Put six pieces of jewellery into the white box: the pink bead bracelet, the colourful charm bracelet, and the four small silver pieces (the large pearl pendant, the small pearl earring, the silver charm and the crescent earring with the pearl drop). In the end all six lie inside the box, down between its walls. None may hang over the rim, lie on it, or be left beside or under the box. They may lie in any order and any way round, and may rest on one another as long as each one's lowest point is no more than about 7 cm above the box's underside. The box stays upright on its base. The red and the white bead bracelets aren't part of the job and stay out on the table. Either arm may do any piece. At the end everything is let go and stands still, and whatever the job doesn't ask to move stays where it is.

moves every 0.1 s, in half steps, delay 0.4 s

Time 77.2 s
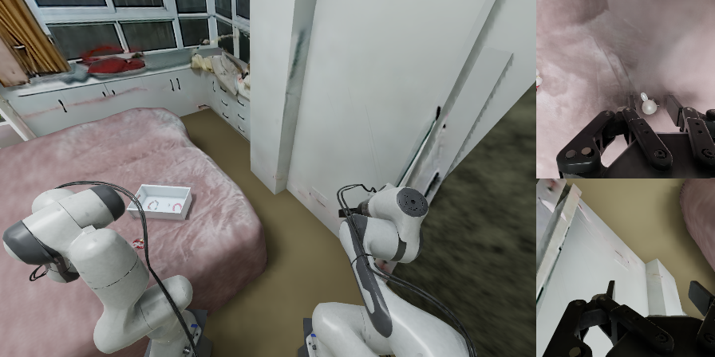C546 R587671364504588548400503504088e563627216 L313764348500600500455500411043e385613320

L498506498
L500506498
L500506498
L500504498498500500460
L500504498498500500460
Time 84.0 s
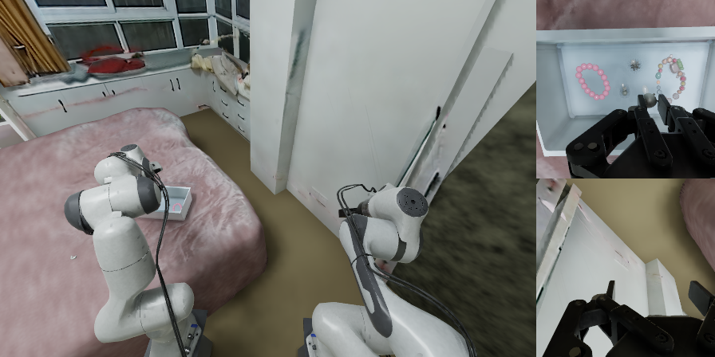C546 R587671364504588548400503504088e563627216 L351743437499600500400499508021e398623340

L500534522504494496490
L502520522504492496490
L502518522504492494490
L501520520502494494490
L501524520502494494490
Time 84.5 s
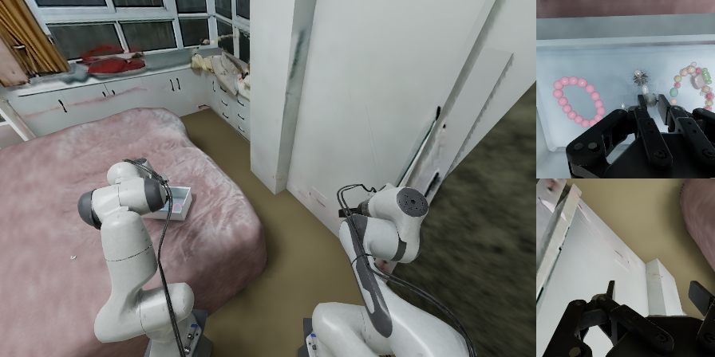C546 R587671364504588548400503504088e563627216 L351762436498600499400498509021e396631348

L501526520502494496514
L501528520502494496513
L501524520502494496513
L501520520502494494506
L501516520502494494500
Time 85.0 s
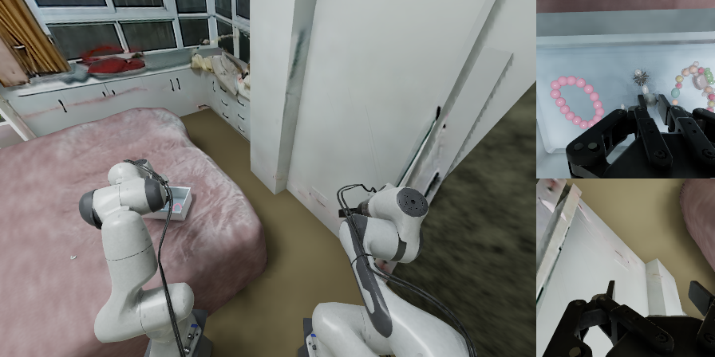C546 R587671364504588548400503504088e563627216 L351763436498600499400498509021e395632348

L499514520504494496500
L501514518502494494500
L501514518502494494500
L501514516502494496500
L499510510
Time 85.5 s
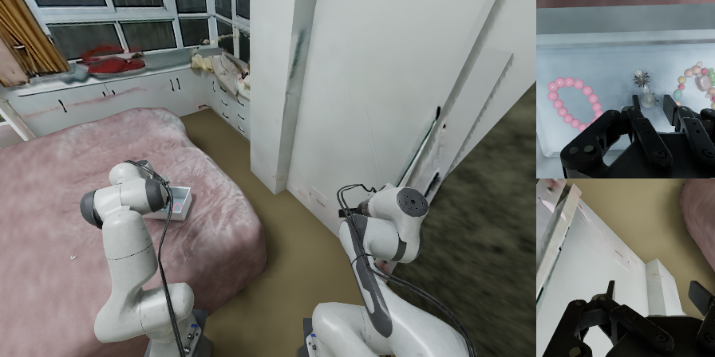C546 R587671364504588548400503504088e563627216 L351765437498600499400498509034e395633349

L500506504
L502504500
L502504498
L504484498
L504464496
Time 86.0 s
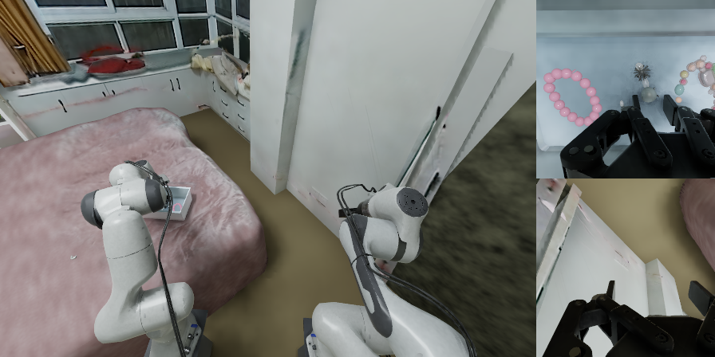C546 R587671364504588548400503504088e563627216 L351766439499600501400499507034e394634350

L502416496498500498508
L502370494498500500508
L491336481498500500506
L481320463
L451346427
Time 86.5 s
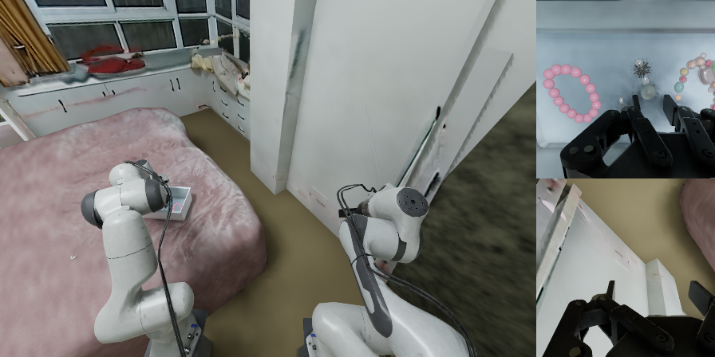C546 R587671364504588548400503504088e563627216 L351765440500600501400500506035e394634349

L427380399
L396432367496504504500
L381468346496506502500
L374490335496508502500
L374498335496508502500
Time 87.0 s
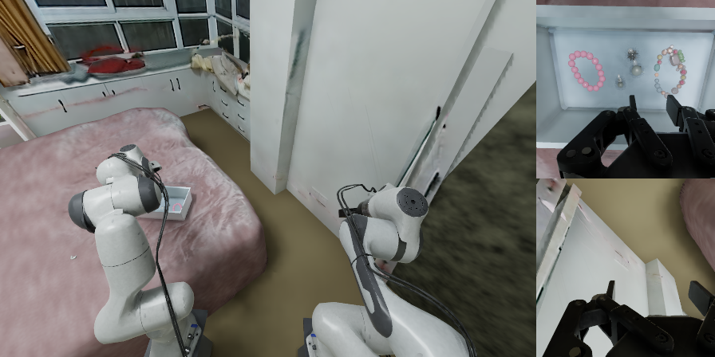C546 R587671364504588548400503504088e563627216 L347741440501600502400501504042e395625342

L376500340500508502500
L381498348502508504500
L383500354502508504500
L386502358502508502500
L386504360504508502500
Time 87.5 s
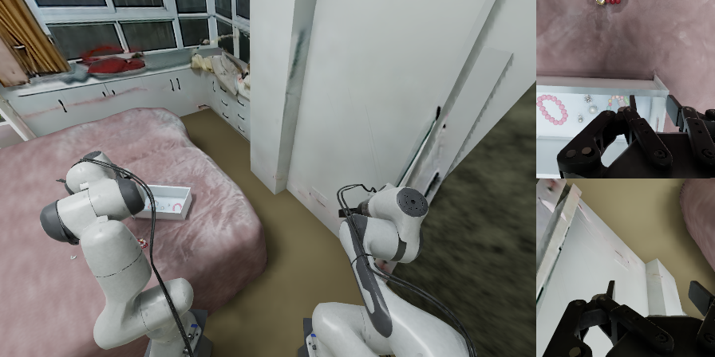C546 R587671364504588548400503504088e563627216 L322737416502600499400502502042e389619332

L382506362504508502500
L380510368504506502500
L381514374502506502500
L392514395502508502500
L404512415502508504500
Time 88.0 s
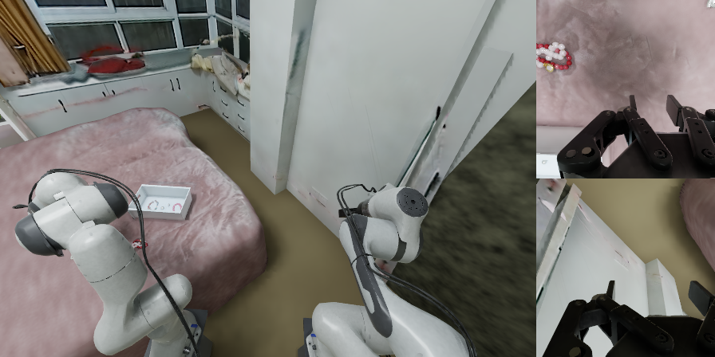C546 R587671364504588548400503504088e563627216 L296740389501600499400501503042e381619326

L428508441500508502500
L447504462500508502500
L471498482500506502500
L487494493500506500500
L496490496500506500500
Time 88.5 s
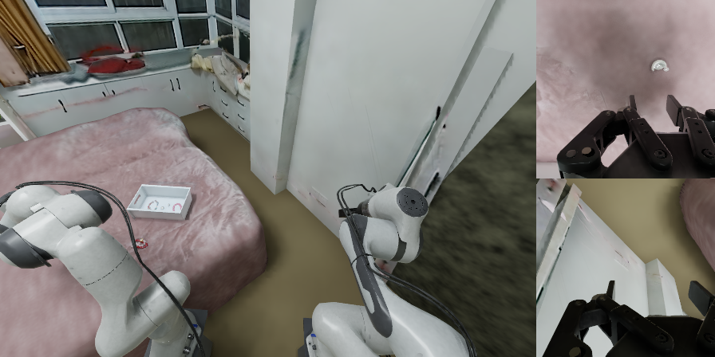C546 R587671364504588548400503504088e563627216 L276743366501600500400501503042e372622321

L500488494500506500500
L502488494500506500500
L503490492500506500500
L503490492
L506490494
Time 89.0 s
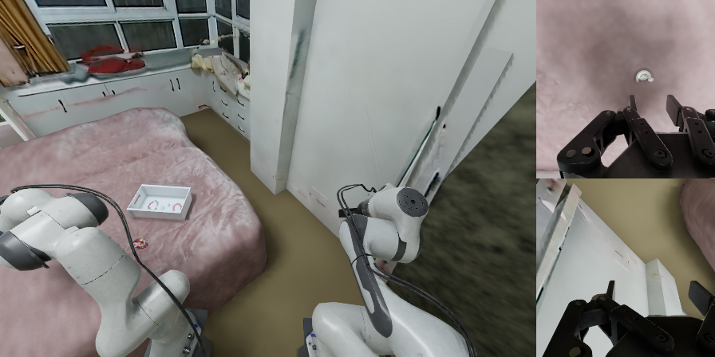C546 R587671364504588548400503504088e563627216 L270744363500600500400500503042e369624321

L506492498
L508492499
L508492499
L506494498
L506498498
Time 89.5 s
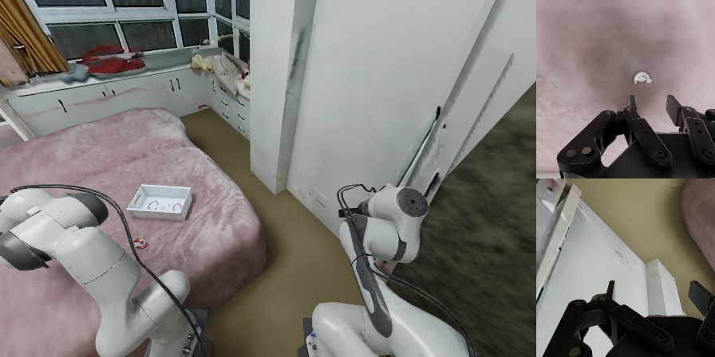C546 R587671364504588548400503504088e563627216 L270744362500600500400500505042e369624321

L504502496
L504504496
L504502498
hold
hold
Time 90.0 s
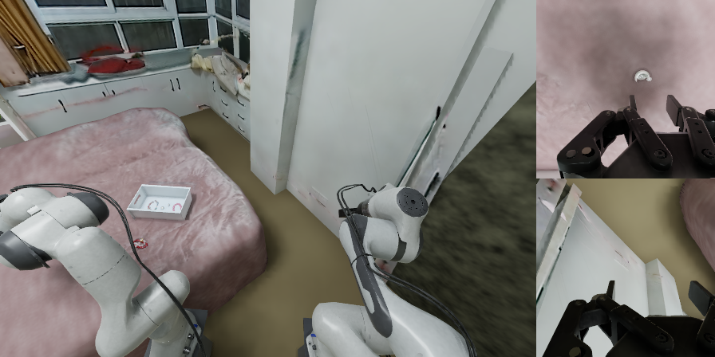C546 R587671364504588548400503504088e563627216 L270743363500600500400500506042e369624321

hold
hold
hold
hold
hold
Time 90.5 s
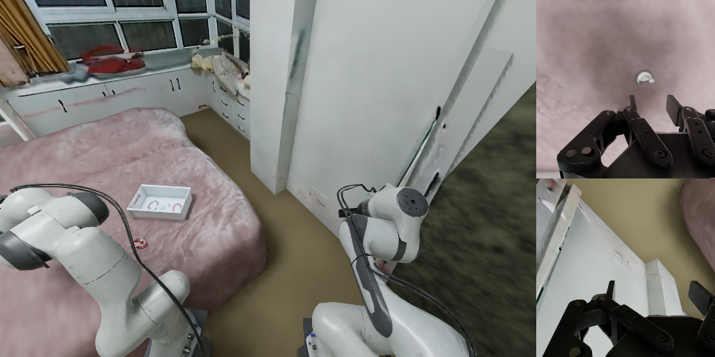C546 R587671364504588548400503504088e563627216 L271743362501600500400501506042e369624321

L496514500500474500500
L496526496500448500500
L494536494498420502500
L490544495498404502500
L488546497496394502500
L486546499496390502500
L484544499496390502500
L482544501496388502500
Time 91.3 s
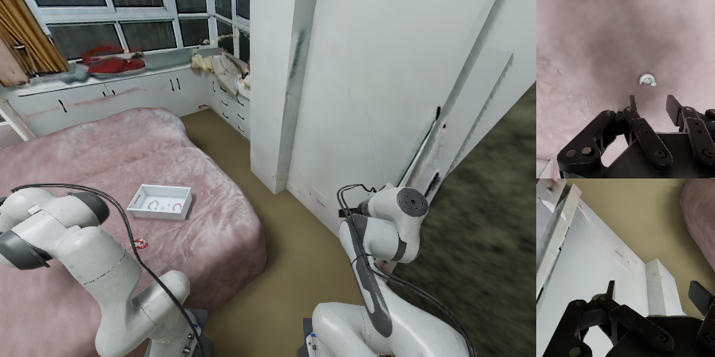C546 R587671364504588548400503504088e563627216 L271744361501600501402501481042e370624322

L482544501496388502500
L480546501496388502500
L480552503496400502500
L478558504496410504500
L476556506496440504500
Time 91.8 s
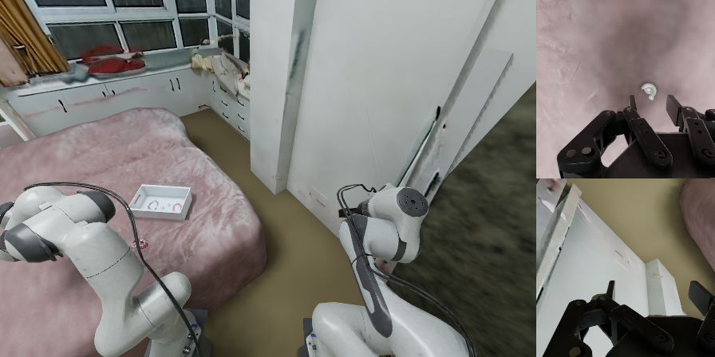C546 R587671364504588548400503504088e563627216 L272750360501600501430502428042e370627326

L476552506496464504500
L476540508496482504500
L476530508498490504500
L477526510498494504500
L477524512498494502500
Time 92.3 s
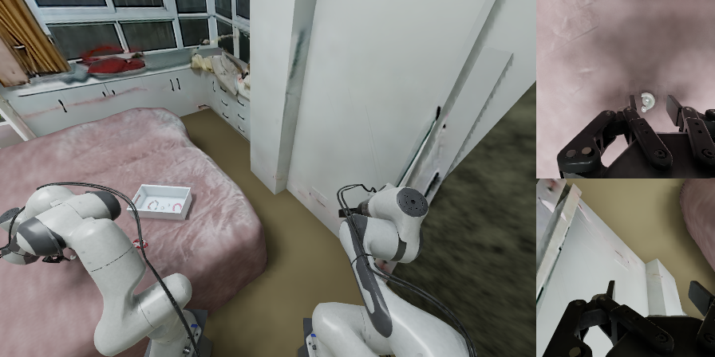C546 R587671364504588548400503504088e563627216 L272758359502600501484501401042e369631331

L479524512
L479526512
L479524512
L479520512
L479516512
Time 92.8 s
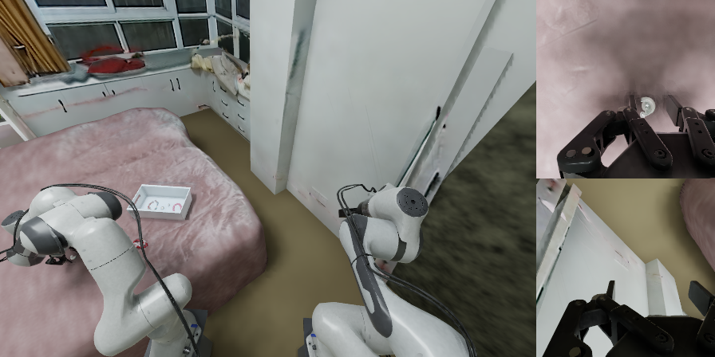C546 R587671364504588548400503504088e563627216 L272762359501600500488500401042e368633333

L481516511
L481516511
L483516509
L486514505
L492514503
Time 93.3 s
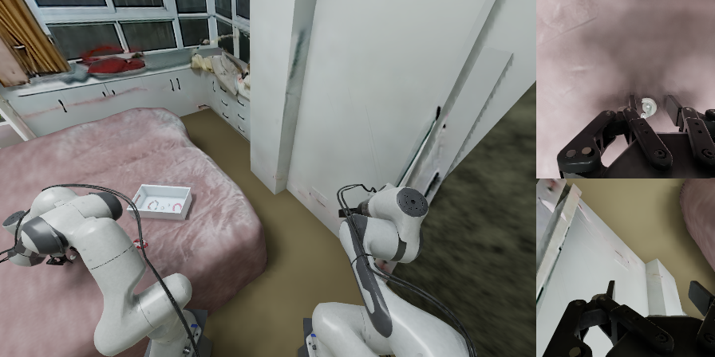C546 R587671364504588548400503504088e563627216 L272763359501600500489500401042e368634333

L498512500
L500512498
L500512498
L500512498500500500460
L500512498500500500460
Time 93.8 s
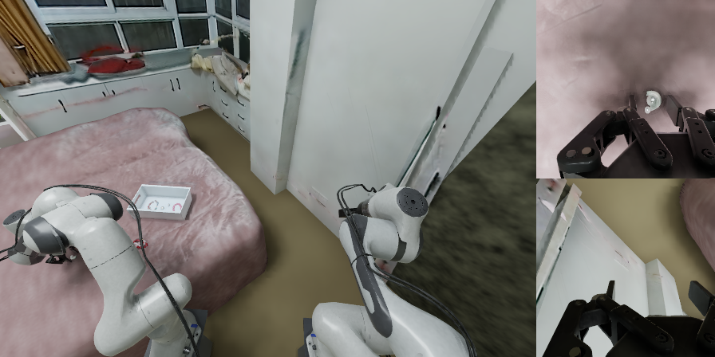C546 R587671364504588548400503504088e563627216 L269764360500600500491500400042e367636334

L500512500500502500461
L504514504500502500471
L506514506500502498481
L507514508500502498483
L509514507500502498483
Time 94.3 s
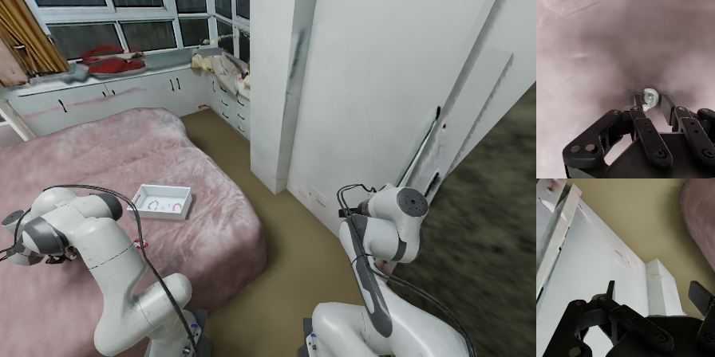C546 R587671364504588548400503504088e563627216 L269763360500600499491499400024e367636334

L508514505500502498483
L508514505
L508512505
L508512505
L508512505
L510494505
L511476507
L534446524
L557418540
L597404565500518498490
L634402579498536496490
L662412585498554496490
L674424582496566496490
